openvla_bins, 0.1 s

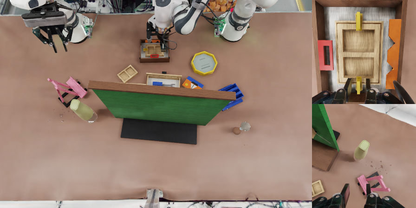R -380 -221 735, -7 66 75, -94 22 -28, 31. L 45 -358 1179, 2 33 94, -1 -94 33, 26. Camera 1042, -2 -34 -94

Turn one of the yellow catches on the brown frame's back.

128 128 128 128 128 128 92 128 128 128 128 128 128 0
